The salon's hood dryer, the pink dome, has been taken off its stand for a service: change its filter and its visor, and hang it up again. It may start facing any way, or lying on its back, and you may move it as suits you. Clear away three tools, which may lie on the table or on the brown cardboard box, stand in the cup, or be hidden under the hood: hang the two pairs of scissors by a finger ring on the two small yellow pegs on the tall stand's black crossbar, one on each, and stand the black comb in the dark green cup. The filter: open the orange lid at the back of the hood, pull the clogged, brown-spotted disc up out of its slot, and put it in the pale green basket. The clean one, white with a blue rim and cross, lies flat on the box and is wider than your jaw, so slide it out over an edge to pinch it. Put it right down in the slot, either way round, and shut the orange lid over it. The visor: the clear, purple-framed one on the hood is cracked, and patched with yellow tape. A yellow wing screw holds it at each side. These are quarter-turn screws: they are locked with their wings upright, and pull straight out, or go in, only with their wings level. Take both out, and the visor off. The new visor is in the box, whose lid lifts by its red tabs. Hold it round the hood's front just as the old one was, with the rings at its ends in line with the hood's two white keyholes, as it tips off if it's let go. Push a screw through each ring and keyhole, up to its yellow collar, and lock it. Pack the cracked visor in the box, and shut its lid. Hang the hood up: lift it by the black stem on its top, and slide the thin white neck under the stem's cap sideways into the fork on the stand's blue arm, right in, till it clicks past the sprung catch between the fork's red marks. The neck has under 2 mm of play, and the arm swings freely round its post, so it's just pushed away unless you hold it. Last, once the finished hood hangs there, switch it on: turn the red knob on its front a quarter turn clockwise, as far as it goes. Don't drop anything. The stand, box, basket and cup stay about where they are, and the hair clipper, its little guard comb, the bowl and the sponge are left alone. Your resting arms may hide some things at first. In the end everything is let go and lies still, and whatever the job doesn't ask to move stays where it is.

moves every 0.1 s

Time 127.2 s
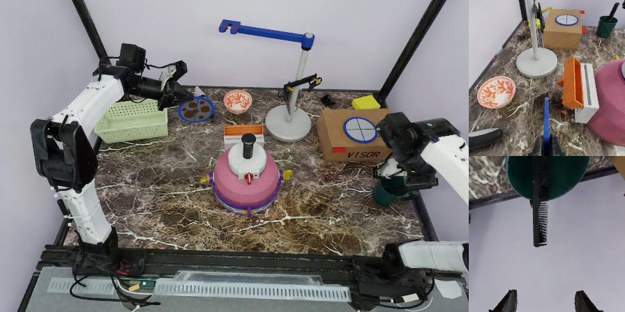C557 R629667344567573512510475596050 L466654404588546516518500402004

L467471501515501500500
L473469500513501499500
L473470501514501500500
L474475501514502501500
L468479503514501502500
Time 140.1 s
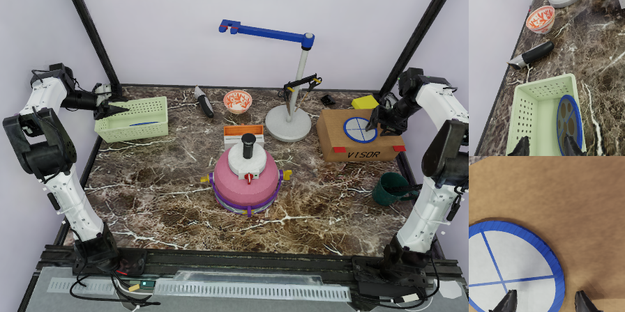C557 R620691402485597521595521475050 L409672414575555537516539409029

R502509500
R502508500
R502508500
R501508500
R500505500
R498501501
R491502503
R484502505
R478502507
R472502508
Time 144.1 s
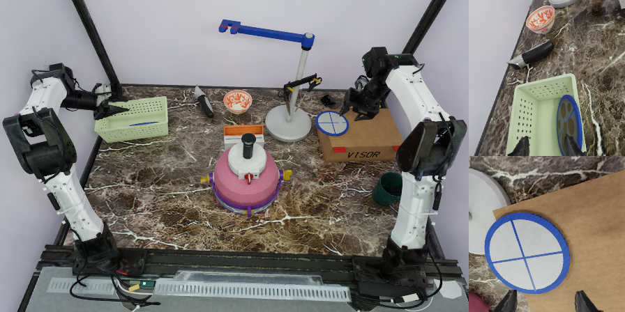C557 R595680409485597519595520475050 L409672414575555537516539409029

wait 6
R498499500502497498500
R496499499504494496500
R492500497507489492500
R490501496510485489500
R485497494513481487500
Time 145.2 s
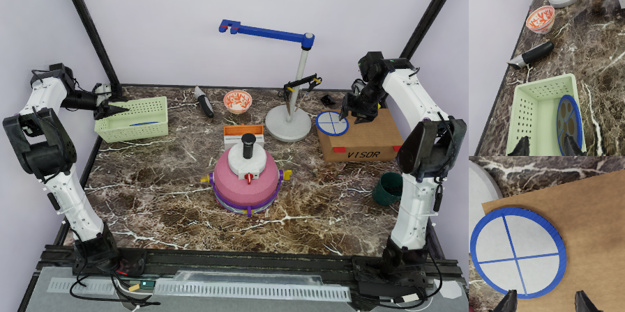C557 R595684407490598519598513484050 L409672414575555537516539409029

R483490498517479486500
R484489500519479486500
R487490502519479485500
R488493502519480485495
R487493503519480484495
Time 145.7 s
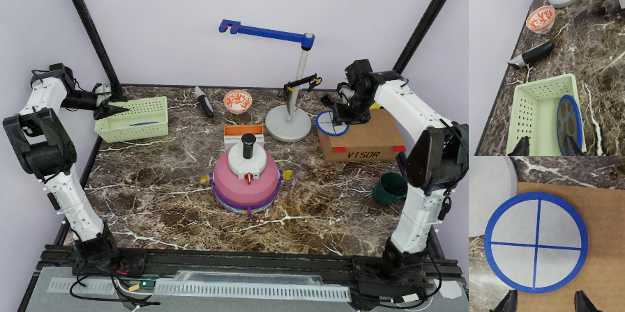C557 R590683405498595530600499509049 L409672414575555537516539409029

R487494503520481484495
R486492503520481484500
R486491503521481484500
R487490504521482484500
R487491503522483484500
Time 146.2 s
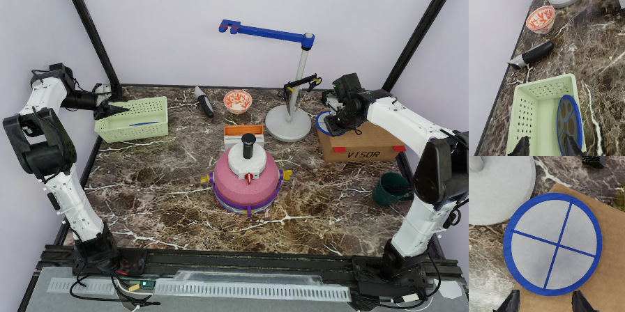C557 R584685402507588547591475533045 L409672414575555537516539409029

R487491503522483484500
R486491503522484483495
R486490504523485483495
R486490504523486483495
R488491503523487482500
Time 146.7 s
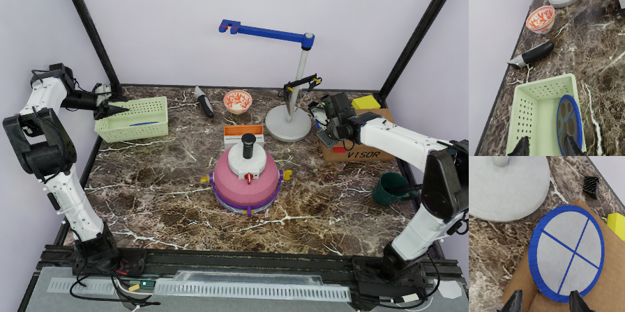C557 R579688400513576563574450545039 L409672414575555537516539409029

R489490503524488482500
R489489503524488482500
R489488502525490482500
R489487502525491482500
R489487501525492481494
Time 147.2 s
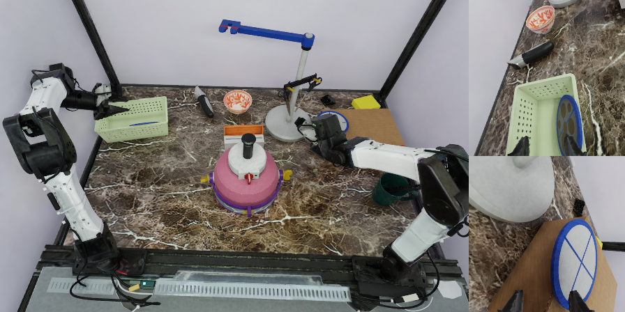C557 R575691398517559579550426545038 L409672414575555537516539409029

R490487500525493481494
R491489499525495481500
R491494497524496480500
R492498495523498480500
R493498493523500480500
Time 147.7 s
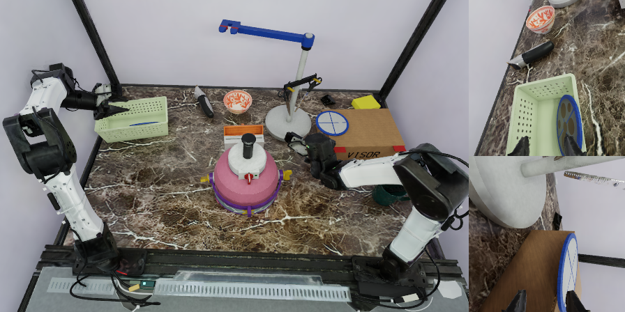C557 R571693396521537591522408532034 L409672414575555537516539409029

R495494494524502482500
R497490494524503484500
R500487495522505488500
R503484496521506492500
R504482498518506496500
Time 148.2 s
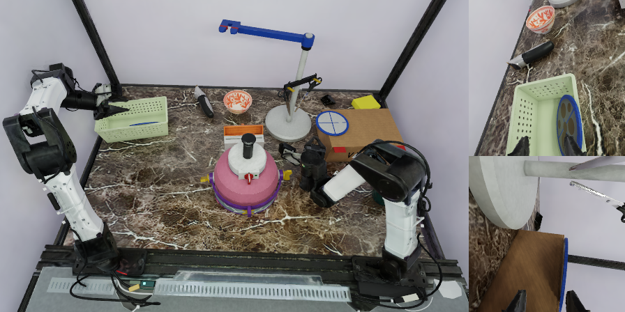C557 R569696396528514595499401514034 L409672414575555537516539409029

R505483500515505498500
R504483504512503501500
R503483507509502503500
R503486508507501504500
R504490508505501504500
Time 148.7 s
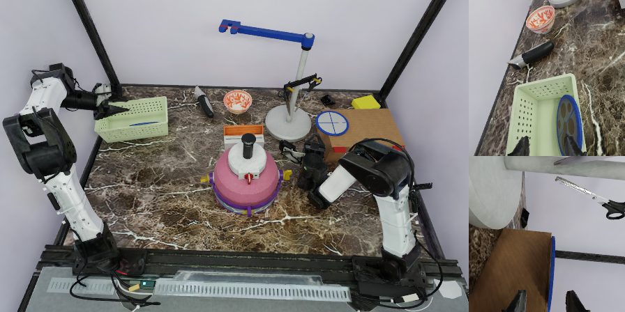C557 R570693398531504595495400506034 L409672414575555537516539409029

R504494508504500504500
R503496509504499503500
R501497508503499503500
R500498505503498503500
R498497502503498503500
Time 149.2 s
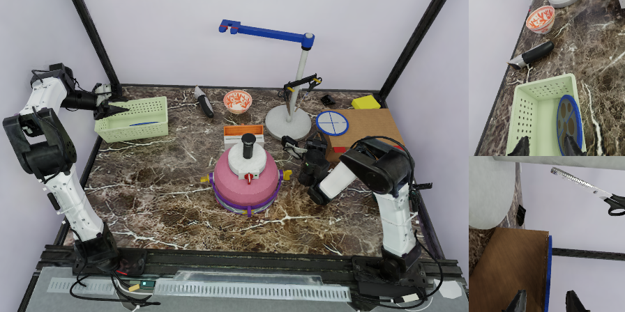C557 R572693401533503594496400505034 L409672414575555537516539409029

R497498500502497503500
R497498500502498503500
R498498500502498503500
R498498500502498503500
R499498500502499503500
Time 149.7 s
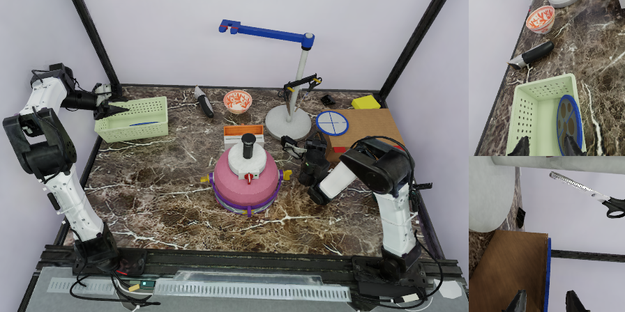C557 R571692401531503595496400504034 L409672414575555537516539409029

R500498499502499502500
R501500499
hold
R501503499
R501503499
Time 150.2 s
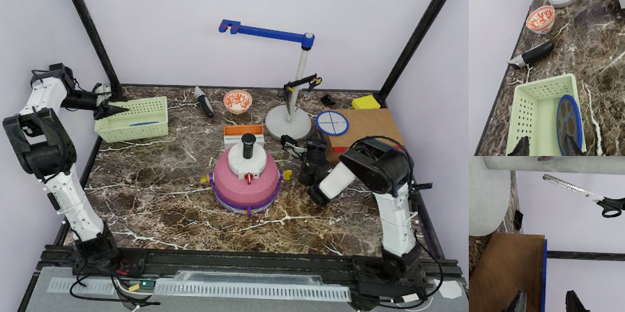C557 R571692402531501595498400502034 L409672414575555537516539409029

R501502499
R501502499
R501502499
R501502499
R501502499
R501501499
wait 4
R503500508
R506500516
R507500523
R505500529
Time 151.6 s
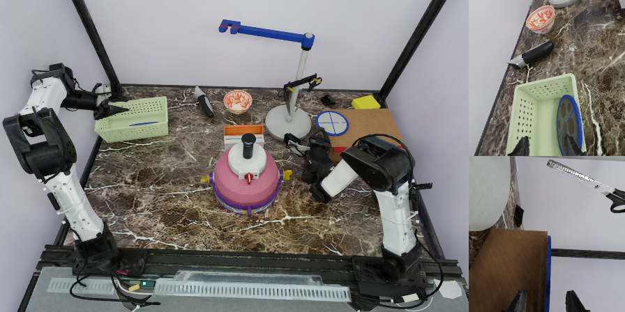C557 R575692405533502594498400503034 L409672414575555537516539409029

R501499531
R500499531
R497499522
R495499514
R492499507
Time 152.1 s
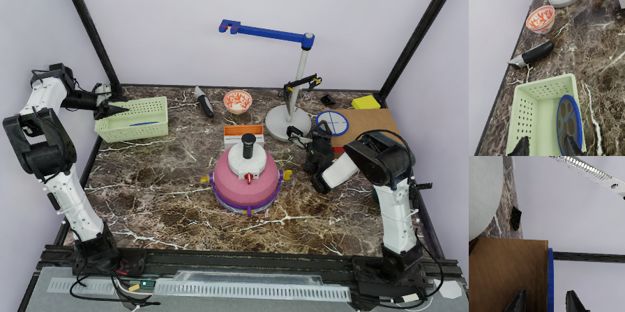C557 R578693412533502594498400503034 L409672414575555537516539409029

R492498506
R492497505
R493497505
R494497504500499501467
R496499503500499501467
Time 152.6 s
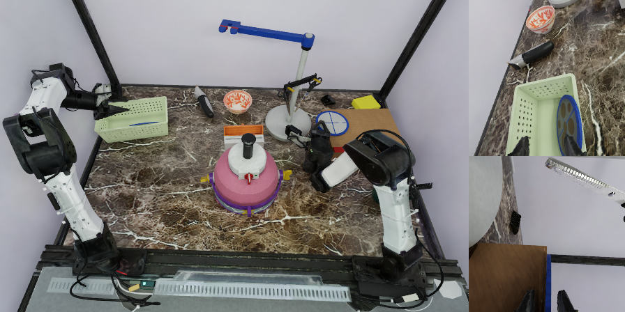C557 R576692413532502595498400503019 L409672414575555537516539409029

R498500501500500501482
hold
hold
hold
R498493499
R495484499
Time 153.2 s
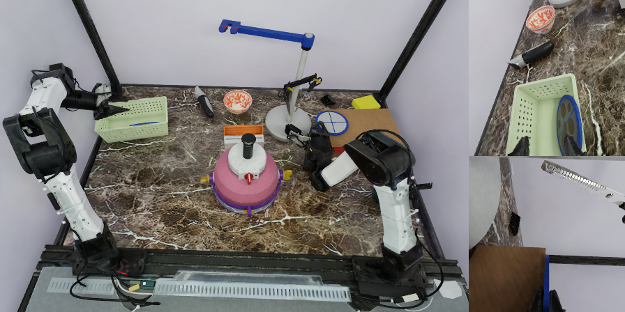C557 R576692414531502595499400503003 L409672414575555537516539409029

R493476499
R491467499
R492469499
R495471499503501502498
R499478499504501502498
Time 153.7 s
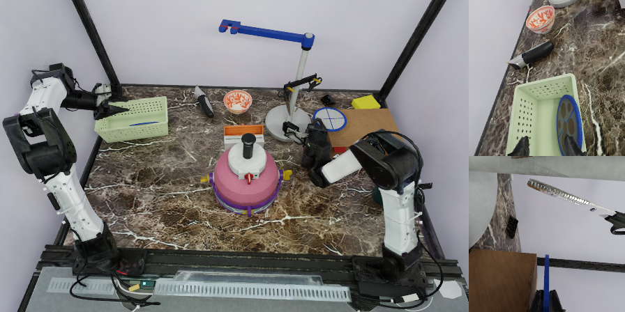C557 R573689414530505595497400507003 L409672414575555537516539409029

R501482498504502502498
R501481498504502502498
R501481498504502502498
R501481498504501502498
R501484499504501502498
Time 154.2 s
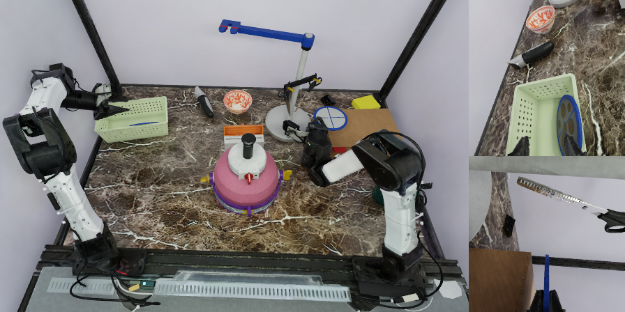C557 R573686414531505595497400506003 L409672414575555537516539409029

R501491499
R500498500
hold
hold
hold
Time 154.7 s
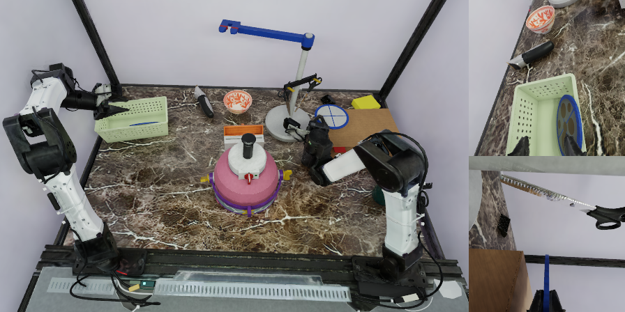C557 R574684413532503595499400504003 L409672414575555537516539409029

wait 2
R499502500
R500502500
R500503500
R500503500
R493492496498498501498
R487481492498496501498
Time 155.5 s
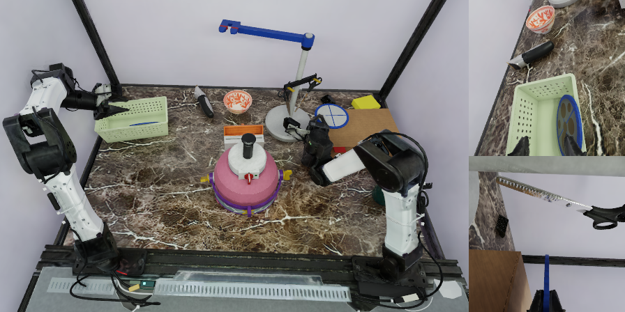C557 R573683413531502595499400503003 L409672414575555537516539409029

R477463485496493503498
R470446480496491505498
R467438476494488506498
R464440476492486506498
R463451478488482504498
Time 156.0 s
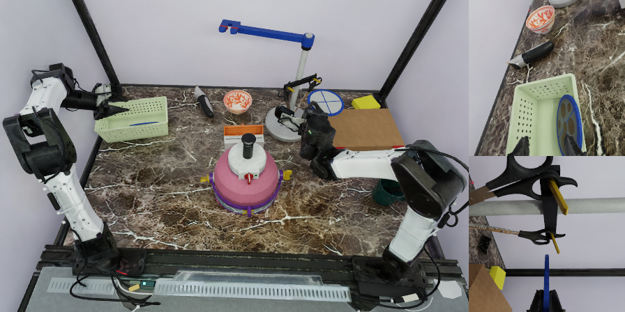C557 R560658406518503598506400502003 L409672414575555537516539409029

R460461479486479502498
R459473481483476501498
R458482482482474501498
R459491483480473501498
R461496483479473502498
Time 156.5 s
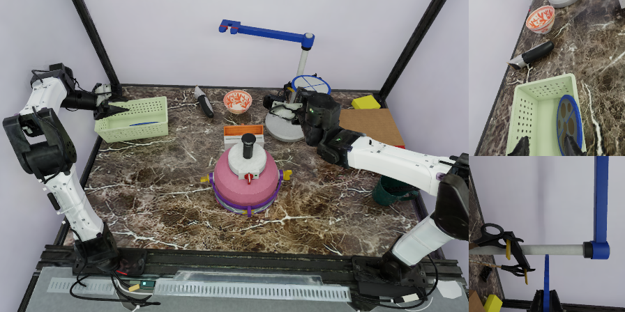C557 R545641402491515598509402515003 L409672414575555537516539409029

R462500483478473503498
R463501482478474505498
R465502481477475507498
R467504481476477508498
R469509483474479508498
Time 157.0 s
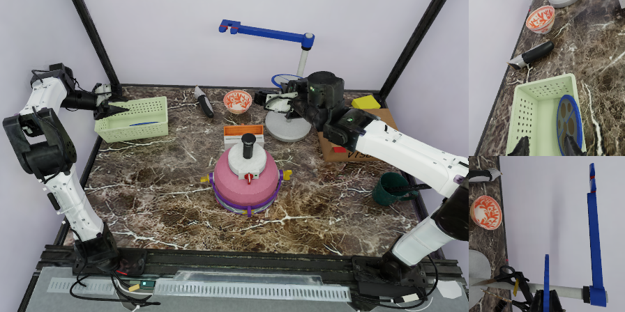C557 R531633397461529587510407535003 L409672414575555537516539409029

R469516485472480508498
R472523486470481507498
R475526487469483507498
R477523486468484508498
R478520485468485509498
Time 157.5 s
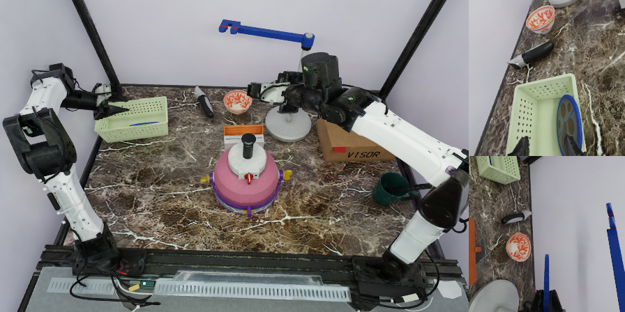C557 R519633394440543567510421560003 L409672414575555537516539409029

R479519484467486509498
R481520483466486509498
R483521483466487509498
R485522483465488508498
R487522483464489507498
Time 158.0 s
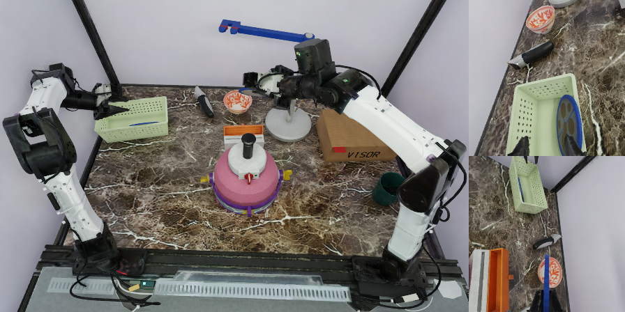C557 R511634392425550544509443581003 L409672414575555537516539409029

R487520484464489507498
R490521483463490507498
R492523483463490506498
R495524483462491505498
R496523484462492505498
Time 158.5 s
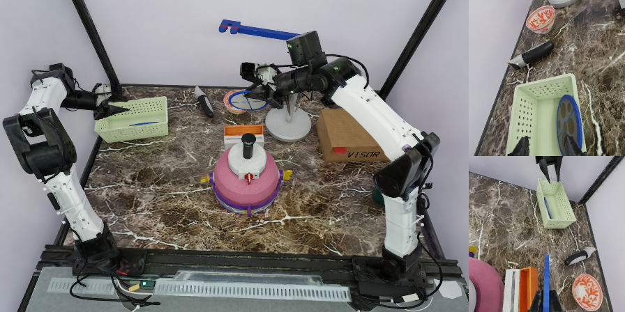C557 R506638391417552519504471596003 L409672414575555537516539409029

R499525484466493504498
R502526485470494502498
R504522486477496501498
R504520489482497500498
R504519491486498500498
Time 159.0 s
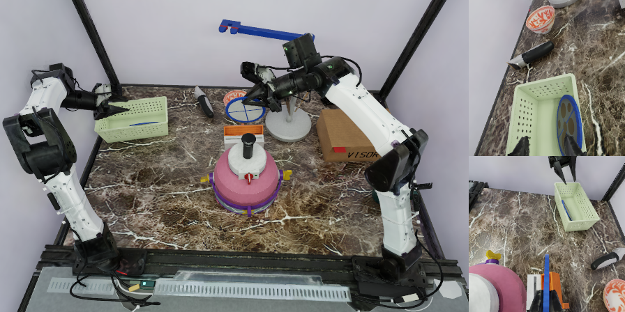C557 R505642389414551506501490600003 L409672414575555537516539409029

R505522493488498499498
R505522494490499499498
R505515495492499501498
R505511495494499502498
R506502494495499502498
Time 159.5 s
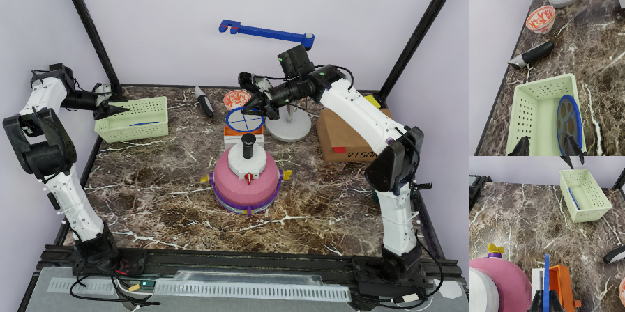C557 R504652388416554502500498600003 L409672414575555537516539409029

R506494494496499503498
R507488493496499504498
R507488493496499503498
R507489493496499503498
R508490492496499503498
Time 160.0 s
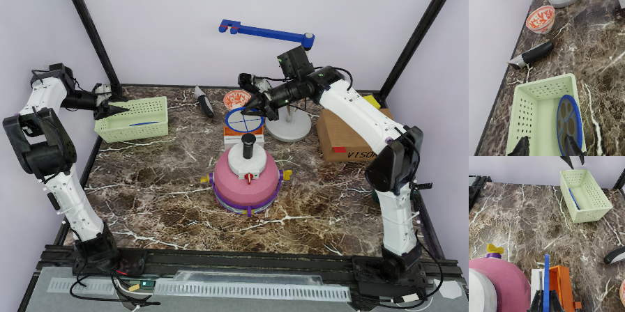C557 R504652388415553501500498600003 L409672414575555537516539409029

R507491493496499502498
R505494494497499501498
R501498496
R500503497
R500504498
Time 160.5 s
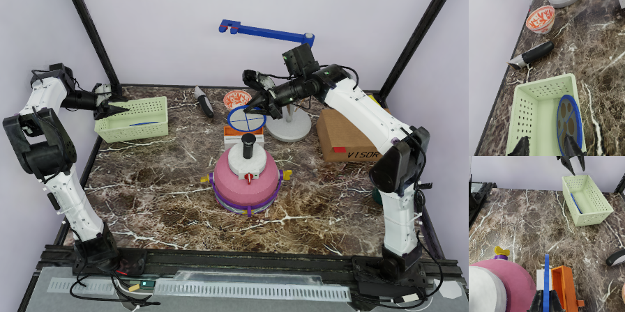C557 R506649387414551500500500600003 L409672414575555537516539409029

R500504499
R500503500
R499502501
R499502501
R499501501
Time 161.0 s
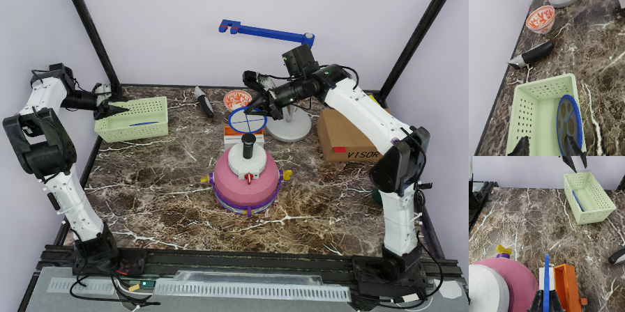C557 R506649386414551499500501600003 L409672414575555537516539409029

R498501502
R499501502
R499501502
R499503502
R499503502
R499503502
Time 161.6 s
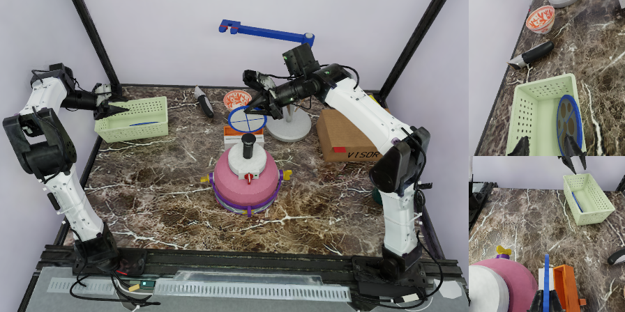C557 R506649386414551499500501600003 L409672414575555537516539409029

R500503502
R499504502
R499504502
R499504501
R500504501
R500502501
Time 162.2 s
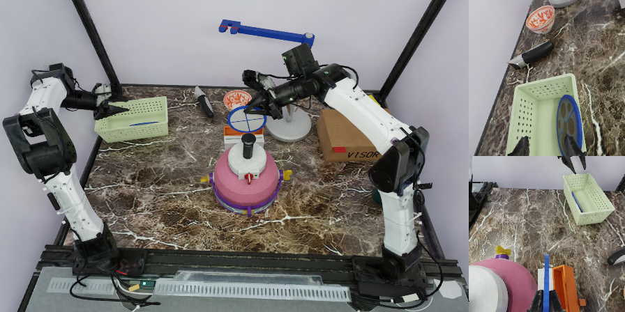C557 R506649387414551499500501600003 L409672414575555537516539409029

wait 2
R499507501
R499512502500499500498
R498515503500498500498
R498517503
R497516502501497500498
R497515501501497500498
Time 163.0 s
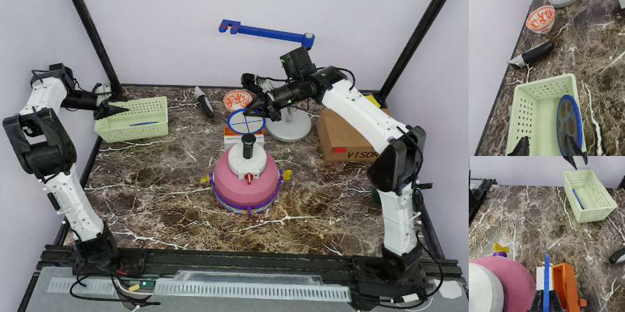C557 R505652387415552498499501600003 L409672414575555537516539409029

R497514500501496502498
R497514499500495502498
R498513498500496503498
R498507498500496503498
R499504498500497503498
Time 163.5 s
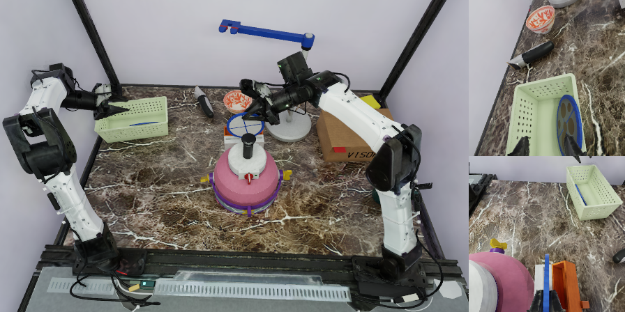C557 R505657388415552497497501600003 L409672414575555537516539409029

R499498498500497503498
R499498498500497503498
R499498498500497503498
R500499498500498502498
R500500499
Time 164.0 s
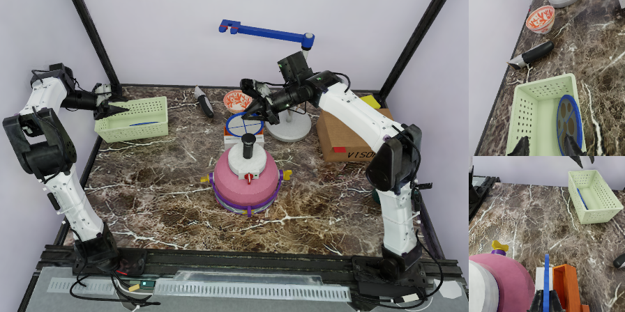C557 R504656387414550495495500600003 L409672414575555537516539409029

hold
hold
hold
hold
hold
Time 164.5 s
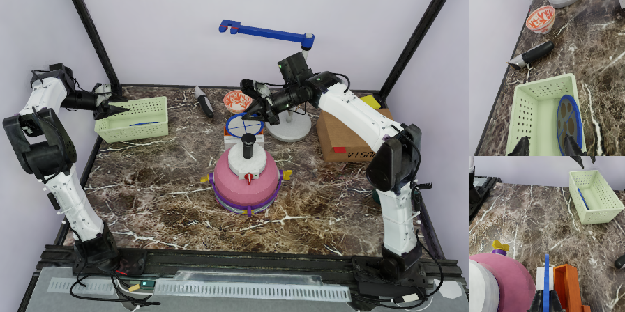C557 R504657387414550495494500600003 L409672414575555537516539409029

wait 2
R501500500
R502501499501500501498
R502503499
R502503499
R501497499
R500494499502500502498
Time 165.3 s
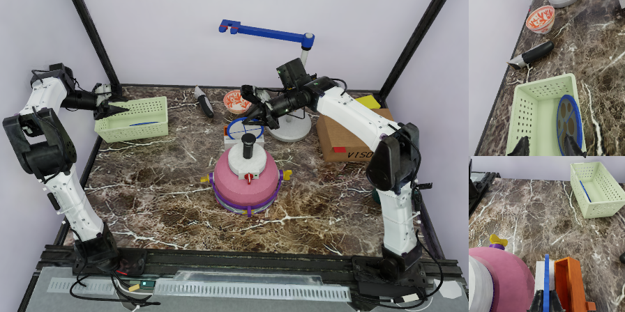C557 R505662387414551494494502600003 L409672414575555537516539409029

R500493499
R500493499
R500495499
R500493499
R500489499
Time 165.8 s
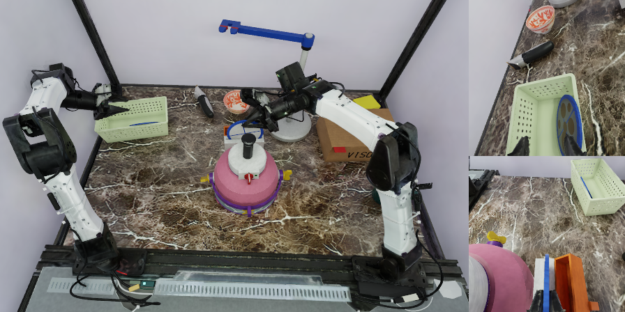C557 R505665388414551494494503600003 L409672414575555537516539409029

R500486499
R500486498
R501487498
R501487498
R501487498
R500489499
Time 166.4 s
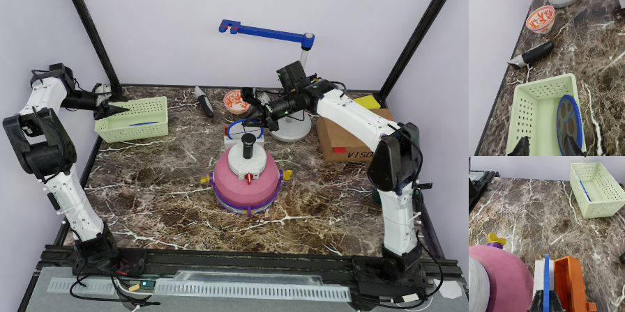C557 R505664387414550494494501600003 L409672414575555537516539409029

R500493499
R500498500
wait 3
R499508500498500499508
R499515500
R499521500
R499528500
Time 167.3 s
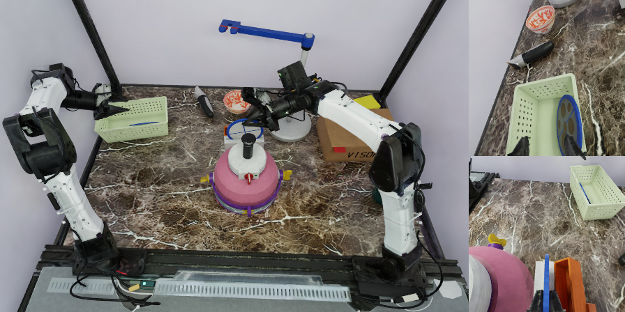C557 R505664387413550495494500600004 L409672414575555537516539409029

R499529500
R499527501
R499519501
R499518501
R499518501
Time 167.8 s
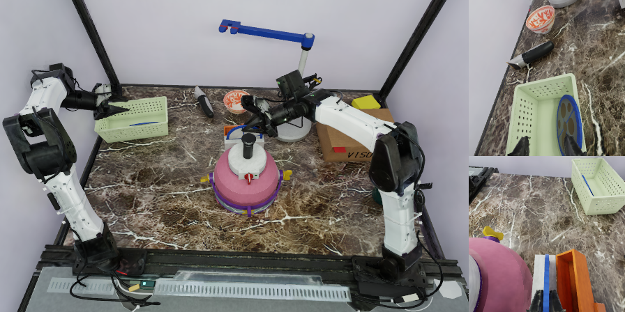C557 R505671387413549494494500600004 L409672414575555537516539409029

R499520500
R500517500
R500517500
R499517501
R499518500
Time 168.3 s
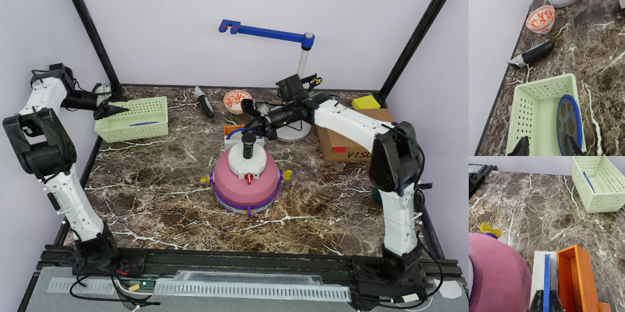C557 R505674387413549495494500600004 L409672414575555537516539409029

R499519500
R499520500
R499517500
R499515500
R499514500498501498500
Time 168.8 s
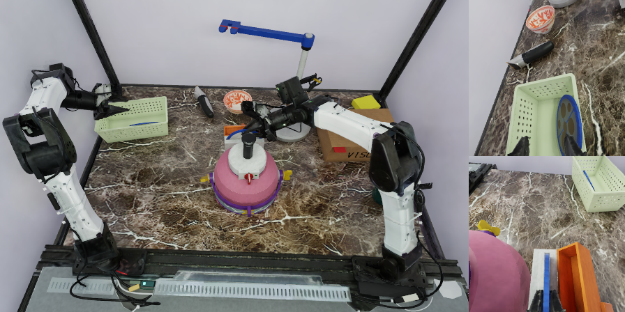C557 R505675387413549495494499600004 L409672414575555537516539409029

R500514500497501498500
R500513500497501498500
R500511501
R500510501
R500510501
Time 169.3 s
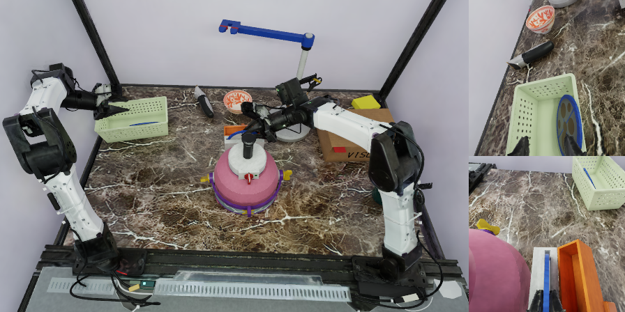C557 R505676387413549495494500600004 L409672414575555537516539409029

R500508501
R500505500
hold
hold
hold
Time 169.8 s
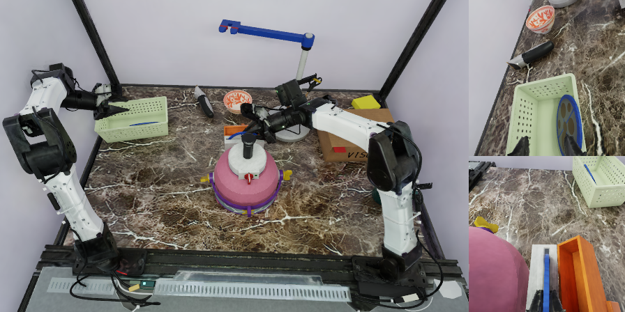C557 R505678387413549494494501600004 L409672414575555537516539409029

R501500500500500500514 L504501500498498497500
R501500500500500500513 L509501499495496494500
R501500500500500500510 L516502498490493490505
L523498498488491486505
L527492499487490483507
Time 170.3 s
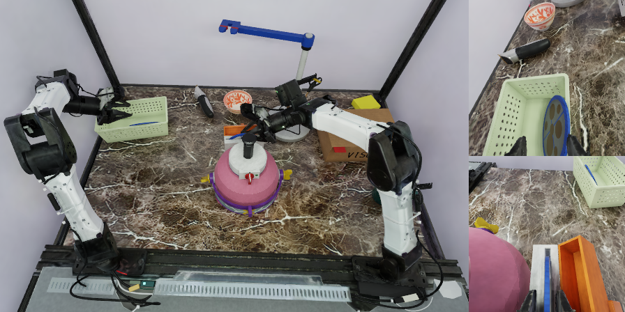C557 R505678387413549494494502600016 L411677412576554535525525407034

L532487500488490481500
R509490501 L533485501487490480506
R517480501 L533487500486490479500
R526469502 L531487501487491480506
R533457503 L529487500487493480500
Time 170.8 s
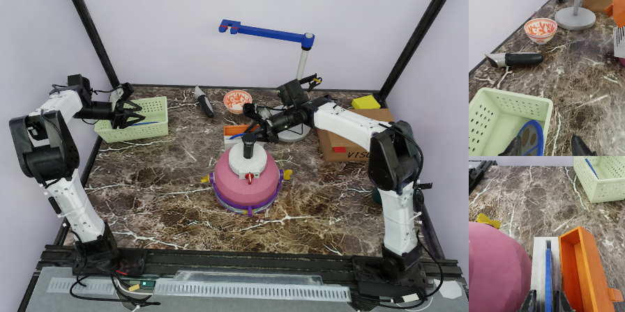C557 R507679387414551493495505600016 L421678410581548534539501408041

R531449503503499501500 L524486502490494483500
R526440500505498503500 L526486501489495483500
R522437495505496504500 L529487498488495482500
R519446491503499503500 L533487496486496480508
R516454490501503503500 L535486496485496479508
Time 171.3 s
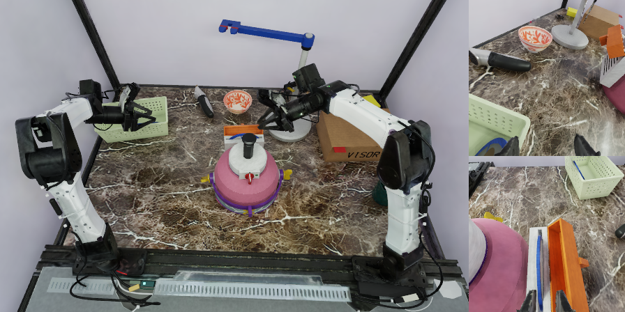C557 R518668390415553496499505600016 L431679408586539532545472415048

R518463490499510501500 L534485497484497479508
R520469490496516499500 L534485497483498480500
R522476493494522497505 L534485497483499480507
R523479498494525497505 L534485496483499481505
R524483500494527498505 L535486494482500481507
